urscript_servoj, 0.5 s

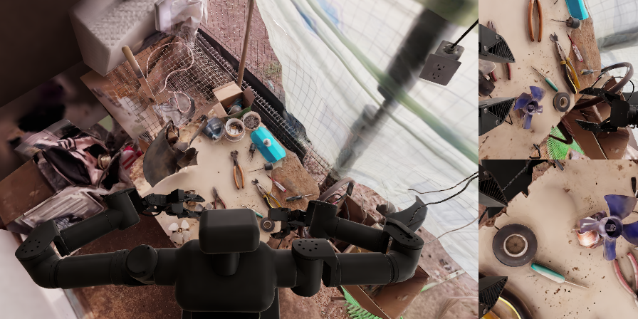R joints -44 -88 83 -147 -29 41 23, 214 -190 62, 4 41 -91, 100 -9 0, 86. L joints 93 84 66 -146 44 19 -28, 249 120 189, 12 -76 -64, -99 -15 -1, 47. Camera -43 -29 1354, 40 0 -91, 3 -100 1
servoj([-0.7698, -1.5332, 1.4522, -2.5589, -0.5098, 0.7160, 0.3965]) # right
rq_move(52) # right
servoj([1.6200, 1.4609, 1.1439, -2.5517, 0.7624, 0.3263, -0.4875]) # left
rq_move(144) # left

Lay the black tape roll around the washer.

servoj([-0.7303, -1.3845, 1.5001, -2.4369, -0.3876, 0.6981, 0.4200]) # right
rq_move(53) # right
rq_move(147) # left
